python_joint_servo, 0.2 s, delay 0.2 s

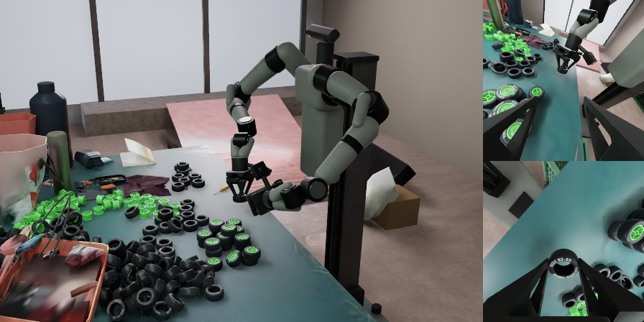R joints -43 31 -77 -120 -39 32 -70, 322 72 66, 4 21 -98, 67 72 18, 50. L joints -30 84 -54 -88 63 -24 -86, 336 292 159, -3 -95 -31, -95 -6 29, 73. Camera 907 1704 827, -32 -88 -34, -94 34 0
right.servo_j([-0.750, 0.546, -1.352, -2.100, -0.686, 0.556, -1.214])
right.gripper.move(0.050)
left.servo_j([-0.522, 1.469, -0.934, -1.539, 1.104, -0.422, -1.497])
left.gripper.move(0.073)

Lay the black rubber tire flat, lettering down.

right.servo_j([-0.622, 0.803, -1.201, -2.203, -0.560, 0.234, -0.920])
right.gripper.move(0.043)
left.servo_j([-0.522, 1.470, -0.943, -1.557, 1.108, -0.420, -1.479])
left.gripper.move(0.075)
